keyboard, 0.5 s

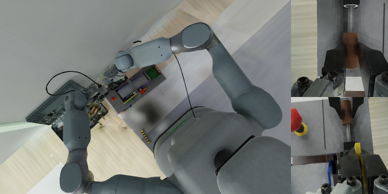R -219 995 129, -39 87 -31, -62 0 79, 4. L -260 1037 90, 28 94 22, 62 0 -79, 13. Camera 1283, 0 100 6, 100 0 0

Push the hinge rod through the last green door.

R> x4 L> d10 w8 x13
